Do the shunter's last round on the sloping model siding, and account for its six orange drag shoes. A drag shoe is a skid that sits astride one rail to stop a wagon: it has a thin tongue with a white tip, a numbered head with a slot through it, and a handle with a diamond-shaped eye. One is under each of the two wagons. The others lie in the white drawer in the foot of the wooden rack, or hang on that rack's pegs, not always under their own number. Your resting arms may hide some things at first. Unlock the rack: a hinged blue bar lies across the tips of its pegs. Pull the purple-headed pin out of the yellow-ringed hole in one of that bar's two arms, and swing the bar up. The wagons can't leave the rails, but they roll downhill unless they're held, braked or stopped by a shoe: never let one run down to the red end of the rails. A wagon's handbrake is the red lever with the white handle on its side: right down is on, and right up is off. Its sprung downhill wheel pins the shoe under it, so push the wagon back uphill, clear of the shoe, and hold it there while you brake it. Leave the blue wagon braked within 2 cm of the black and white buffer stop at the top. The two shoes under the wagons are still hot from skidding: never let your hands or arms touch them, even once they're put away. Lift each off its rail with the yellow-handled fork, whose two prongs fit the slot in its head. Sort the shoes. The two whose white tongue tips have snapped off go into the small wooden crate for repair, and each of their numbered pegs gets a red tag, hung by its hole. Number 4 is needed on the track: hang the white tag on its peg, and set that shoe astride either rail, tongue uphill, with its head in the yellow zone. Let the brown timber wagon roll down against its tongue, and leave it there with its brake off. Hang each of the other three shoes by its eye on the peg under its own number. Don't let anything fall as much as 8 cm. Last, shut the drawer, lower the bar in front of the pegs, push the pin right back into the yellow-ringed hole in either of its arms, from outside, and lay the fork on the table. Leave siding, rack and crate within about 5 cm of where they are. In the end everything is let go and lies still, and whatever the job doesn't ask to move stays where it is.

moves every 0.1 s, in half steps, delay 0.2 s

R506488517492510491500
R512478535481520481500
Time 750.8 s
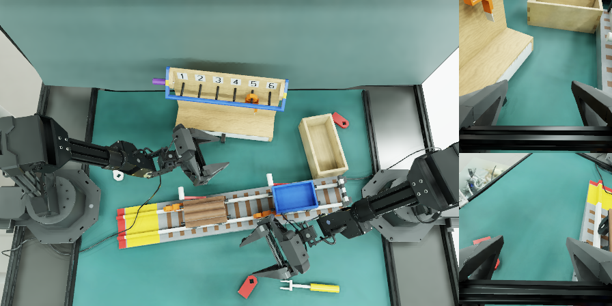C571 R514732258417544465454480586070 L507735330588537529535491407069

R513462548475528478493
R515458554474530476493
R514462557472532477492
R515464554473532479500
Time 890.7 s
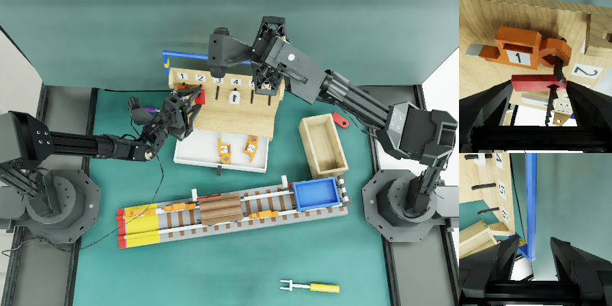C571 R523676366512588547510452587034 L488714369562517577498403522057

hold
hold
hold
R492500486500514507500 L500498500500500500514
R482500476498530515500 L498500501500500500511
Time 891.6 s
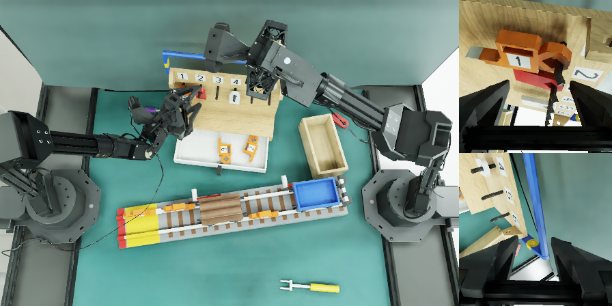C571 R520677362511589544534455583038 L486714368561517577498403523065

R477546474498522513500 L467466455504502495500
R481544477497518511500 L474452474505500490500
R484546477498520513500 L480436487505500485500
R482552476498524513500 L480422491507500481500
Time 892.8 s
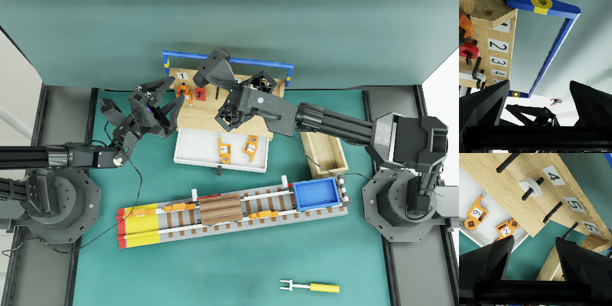C571 R512700352506593537574471560046 L476684359563495578473405515065

R487548480499514510500 L494438494507500484500
R486552478498514508500 L492438495507500484500
R485562479499520510500 L491428494508500483500
R481574474497522511500 L489412493508502479500
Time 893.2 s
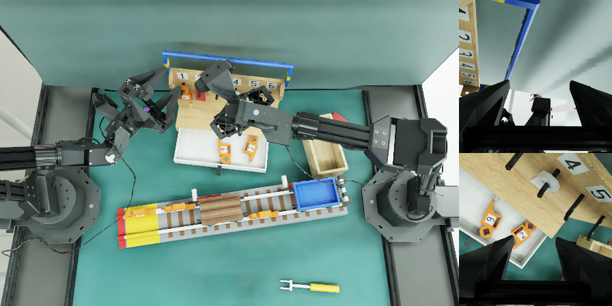C571 R510708350503593536583478550046 L474672359562485577463408512065

R486554478498514508500 L493436493507502484500
R487554480500514507500 L494438494507502484500
R486560478499520510500 L494430494506500482500
R482572476497522511500 L489414493508500479500
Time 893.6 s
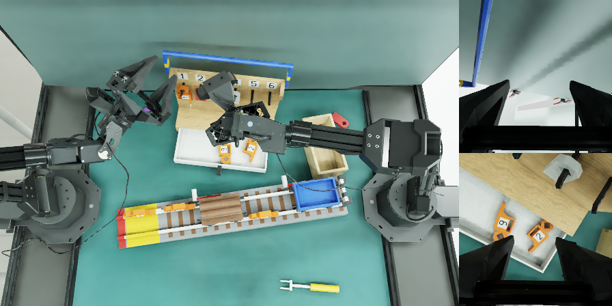C571 R508717347500594535590485540046 L472660358560476577453412509065

R488552481499514506500 L492438495507500484500
R489552479500514507500 L493438493507502484500
R488556477499518510500 L493428493507502481500
R484566475498522513500 L490412492510502478500
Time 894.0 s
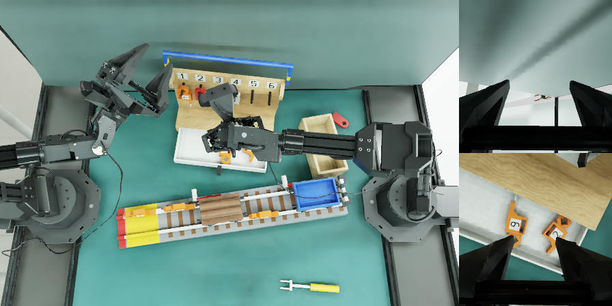C571 R506728343498594535596492526046 L469647357556466576443418506065

R489550479500514507500 L494438494507500484500
R489550483500514507500 L497464495504500491500
R488550484500516507500 L501486497
R489552483500516507500 L502492496
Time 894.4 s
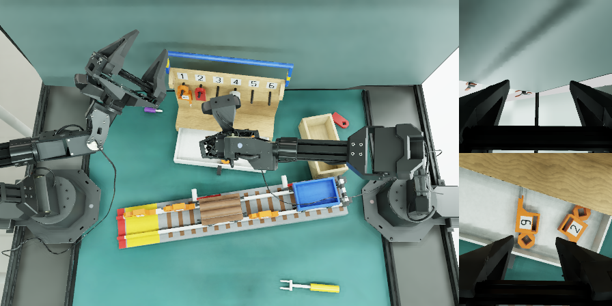C571 R504736340495594534599500514046 L468638357553460575436423504065

R494540487500510504500 L502494496
R496532493 L502496496
R501532502 L502496496
R502530503499502498500 L502496496
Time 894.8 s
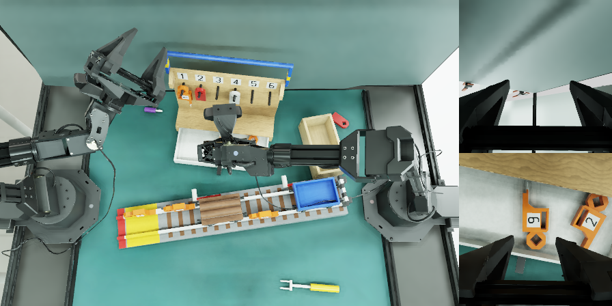C571 R502742339494594534600504508046 L468638357553460575436423504065

R504526507 L503496498
R504524510
R504522510
R506524510
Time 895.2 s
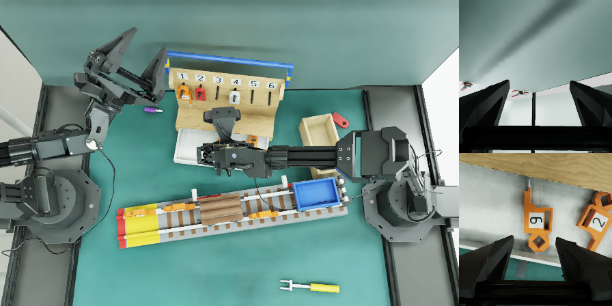C571 R502745339494594534600504508046 L468637357552459575435424504065

R507520512
R506514510
R506510510
R507508507
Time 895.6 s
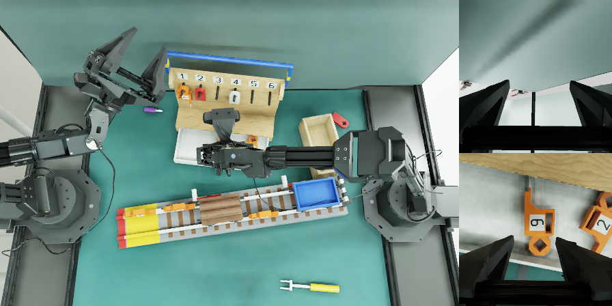C571 R502748339494594533600504508046 L468637357553459574435424503065

R507504507
R507504507
R506504506
R506504506
R503504505
R503504501
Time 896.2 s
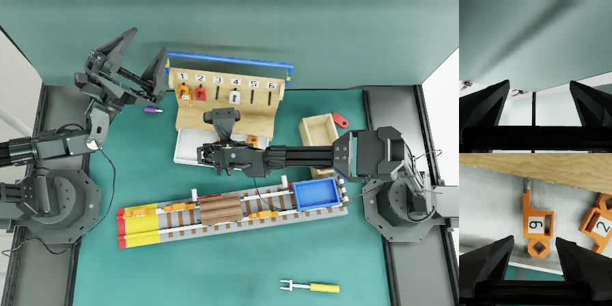C571 R502748340494594534600503508046 L468637357553459574436424504065

hold
hold
hold
hold
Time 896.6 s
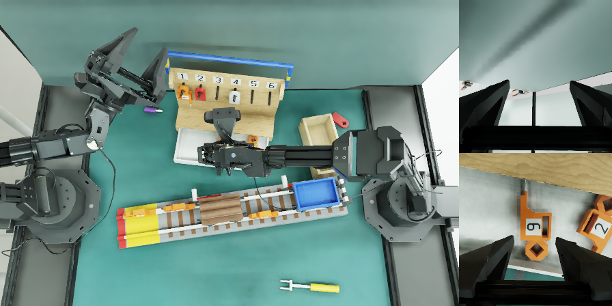C571 R502749340495594534600503508046 L468637357553459574436424504065

R499508506
R499518510
R500520512
R501516509
R501512506
R501514506
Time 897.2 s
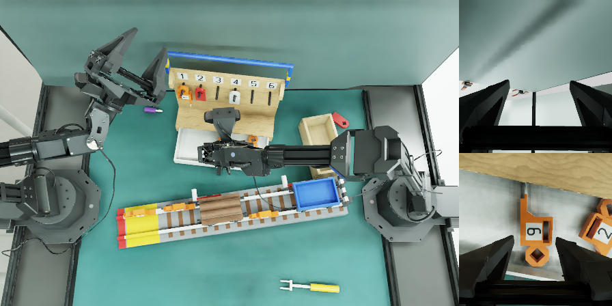C571 R502751342495594534600503508046 L468637357553459574436424504065

R500516507
R501518509
R501516509
R500508504
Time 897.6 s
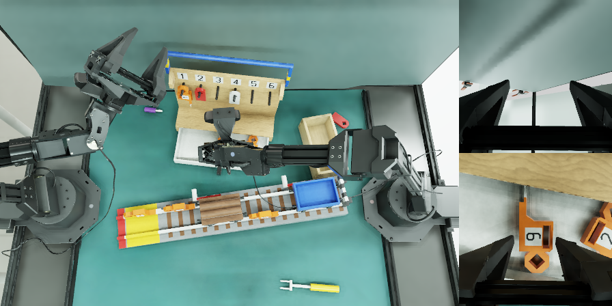C571 R502754343495594534600503508046 L468637357553459574436424504065

R501504502
hold
hold
hold
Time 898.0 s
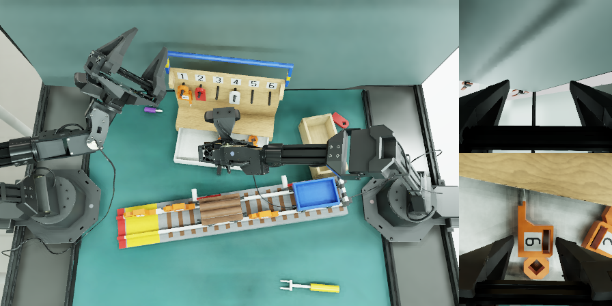C571 R502755344495594534600503508046 L468637357553459574436424504065

R501500502501500502460
R500500500501500502460
R499500498500500500465
R501502497500500500465
R501502497500502500465
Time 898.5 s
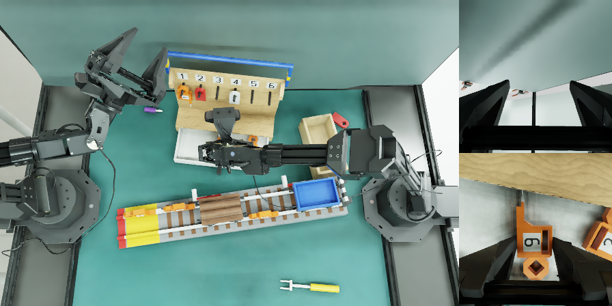C571 R502755344494594535600503508036 L468637357553459574436424504065

R501482497
R502462499
R499452498
R493444500
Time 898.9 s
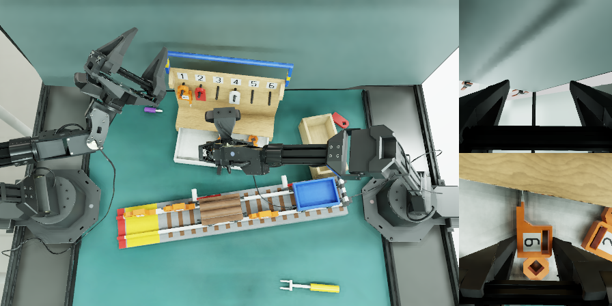C571 R503755344496594534600502506036 L468637357553459574436424504065

R487438501500498507490
R485436502501498509490
R488438503500494504490
R488434503501490502490
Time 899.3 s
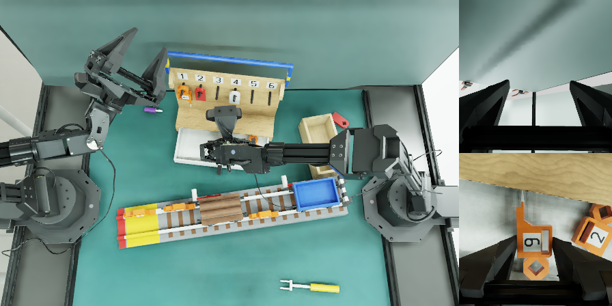C571 R505751343499594533600499506036 L468637357553459574436424504065

R489428505503488501490
R489428505504488502490
R493432507504480495490
R497436507502472487490
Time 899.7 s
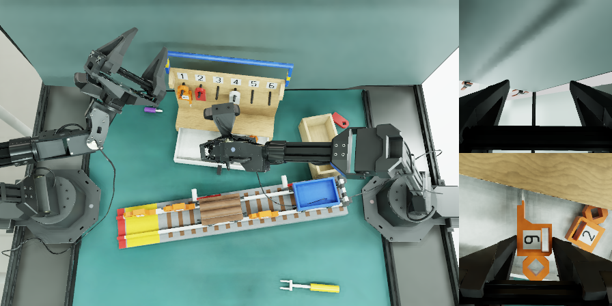C571 R505748343501595532599495512036 L468637357553459574436424504065

R500440507501466483490
R501444509503466482490
R503448508502466480490
R501452506502464480490
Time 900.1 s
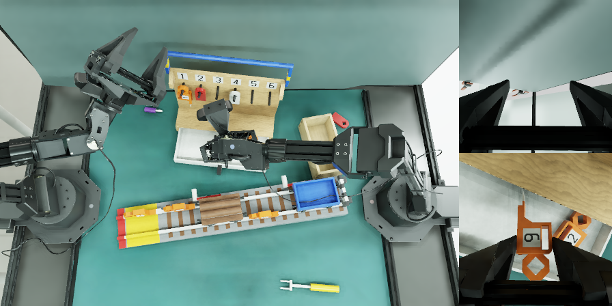C571 R506743343509594532593481531036 L468637357553459574436424504065

R503456505501464478490
R504458507501464478490
R505458504501464478490
R504462502501464478490
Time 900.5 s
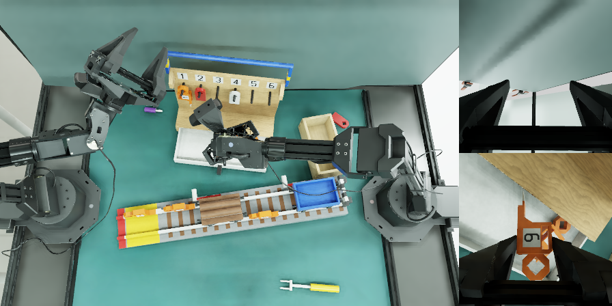C571 R509740344518592534577465553036 L468637357553459574436424504065

R504462502502464477490
R503462501502464477490
R502464499502464477490
R502466496502462477490
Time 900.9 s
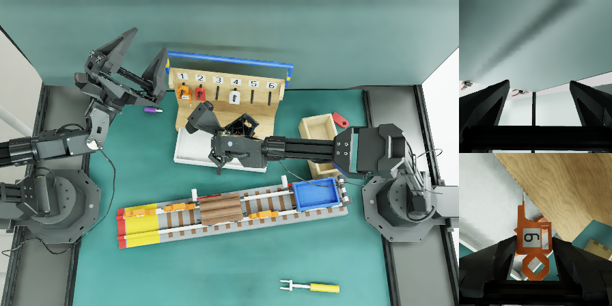C571 R511737345525589538559455567036 L468637357553459574436424504065

R502466496501462476490
R504466495501462476490
R505464497501464476490
R505466497500464477490
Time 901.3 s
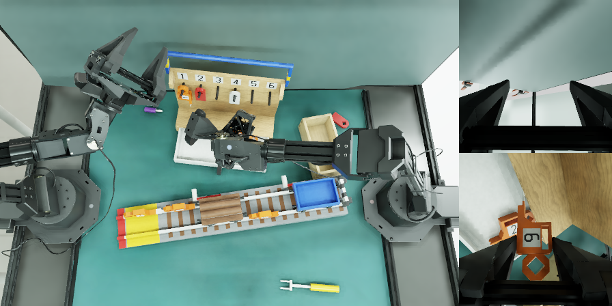C571 R513735345532584544531447579036 L468637357553459574436424504065

R508466497501464476490
R507464496502462477490
R508460495502462477490
R508458495501462478490
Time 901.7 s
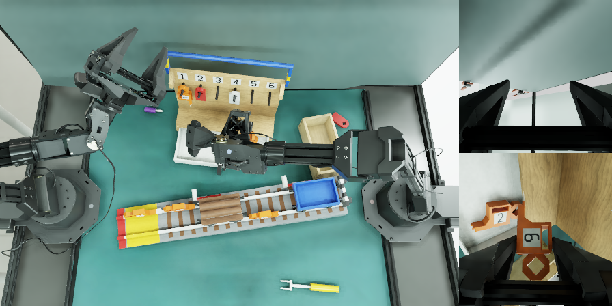C571 R515734345537578551503445583036 L468637357553459574436424504065

R510460496501462476490
R510462496501462476490
R510462496501462476490
R510462496501462476490
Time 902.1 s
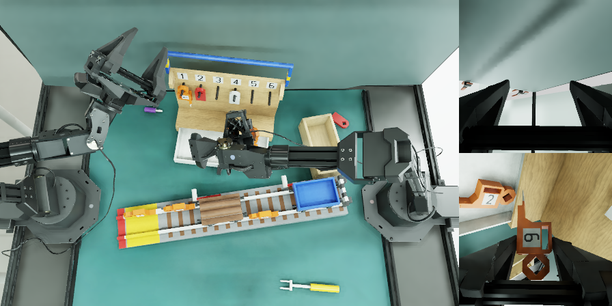C571 R517732345538573557478447582036 L468637357553459574436424504065

R508462495500462477490
R510464496500464477490
R508466497502462477490
R508464497502462477490
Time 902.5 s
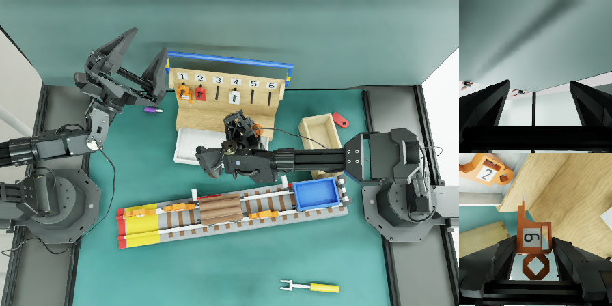C571 R520730345537567564452455575036 L468637357553459574436424504065

R508466495501462476490
R508466495501462476490
R508466495501462476490
R510468496501462476490
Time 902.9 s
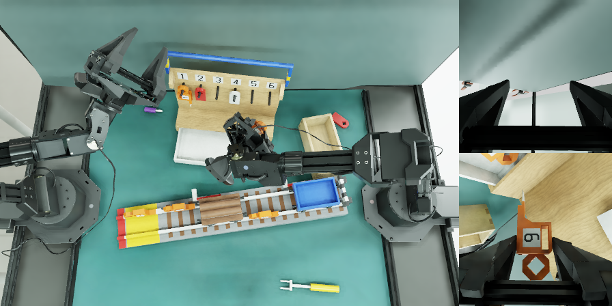C571 R523728345533561572429465562036 L468637357553459574436424504066

R510468496500462474490
R510468496500462474490
R510470496500462474490
R510470496501462476490
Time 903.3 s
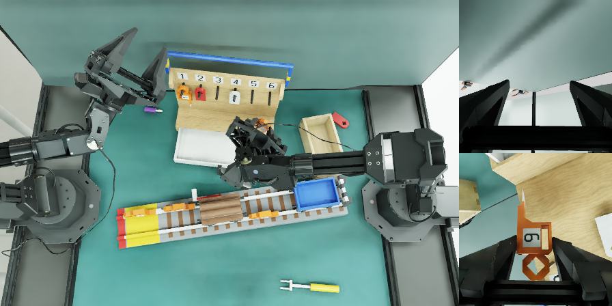C571 R527725345526556578411482542036 L468637357553459574436424504066

R510472496501462476490
R507472496500460474490
R504480502501472483490
R501486506502484492490
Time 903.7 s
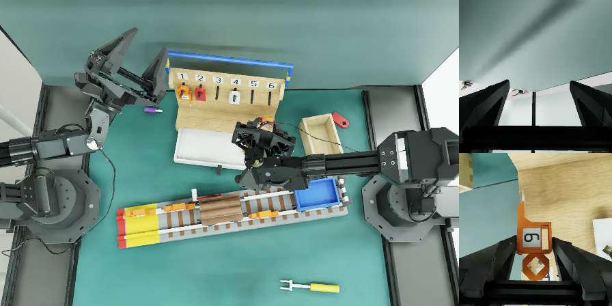C571 R530723345518554582403497524036 L468637357553459574436424504066

R502490511501492497490
R502492515501494497490
R503492520
R503490520502496499490
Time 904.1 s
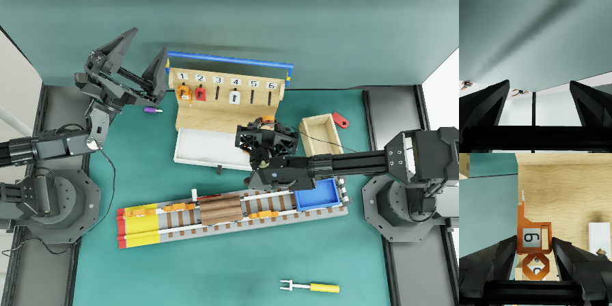C571 R530723346514554583401501516036 L468637357553459574436424504066

R503490512
R500490504
R499488503
R498488501
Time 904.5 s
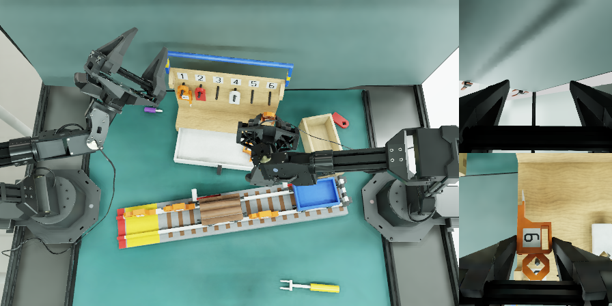C571 R531723348514553583401501516036 L468637357553459574436424504066

R498488501
R498488501
R498490501
R500494500
R500496500
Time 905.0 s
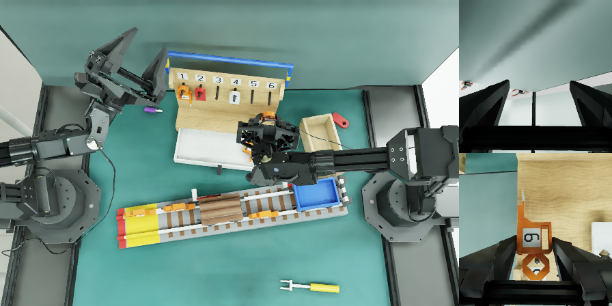C571 R531722348513553584401501515036 L468637357553459574436424504066

hold
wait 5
R499498503485502502490
R499500506472502504490
R496498509462506507490
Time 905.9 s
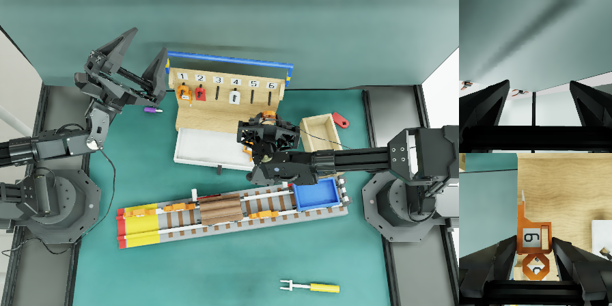C571 R531722348513555583401503514036 L468637357553459574436424504066

R496498512459508509490
R494498506473506510490
R495498503486504508490
R494498499496500505490
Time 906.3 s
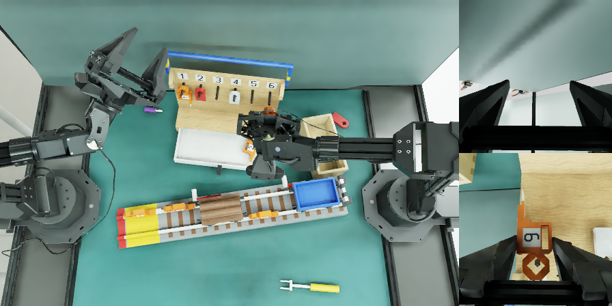C571 R531722349515571569402504517036 L468637357553459574436424504066

R492498498
R494498499
R494498499
R496498500
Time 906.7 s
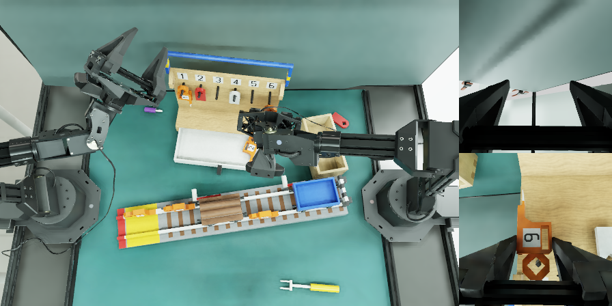C571 R531721349514572568402503517036 L468637357553459574436424504066

hold
hold
hold
hold
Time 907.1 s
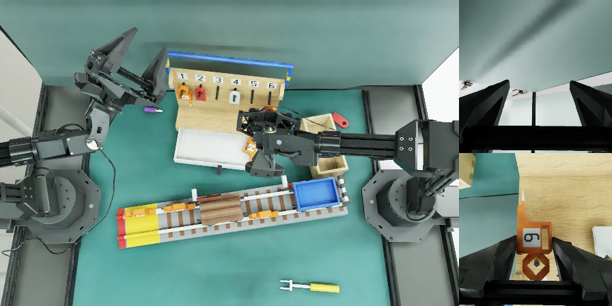C571 R530721349513572568401502517036 L468637357553459574436424504066

R500502507497500499490
R500502512
R502504511
R503506512
R501508513498500501490
R502508511
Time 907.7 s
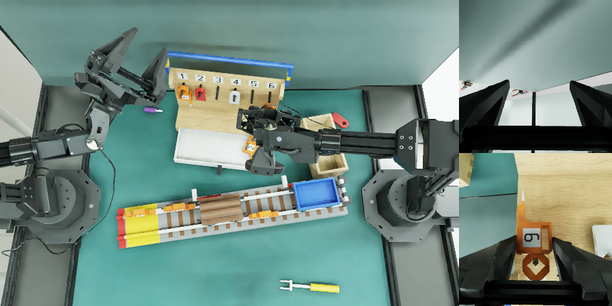C571 R530721350513573567401502517036 L468637357553459574436424504066

R503508512
R504508514
R504508510
R505510511
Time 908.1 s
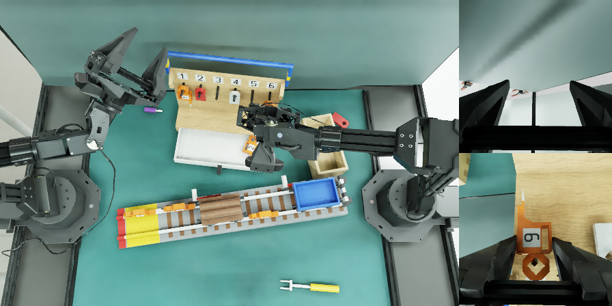C571 R530721352512574566401501517036 L468637357553459574436424504066

R505512516
R505510516
R500500500500500500490
hold
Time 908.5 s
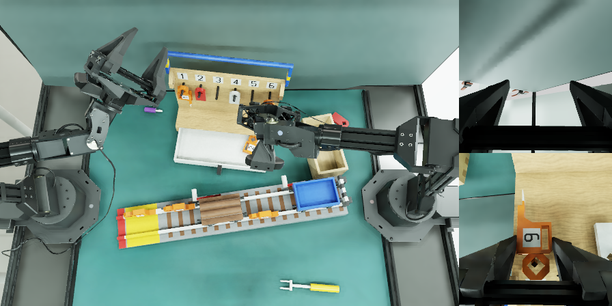C571 R530722353512574566401500517036 L468637357553459574436424504066

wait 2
R503502501
R503506498
R503506498
R503508498
R503504498
R504504500
R503506498
R503506498
R503506498
R503504498
R502504499
hold
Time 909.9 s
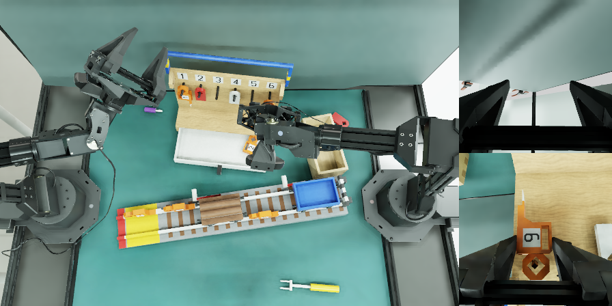C571 R530722353512574566401501517036 L468637357553459574436424504066

hold
R502502503
R504502510499500498490
R504504514
R503504517
R503506520
R502508518
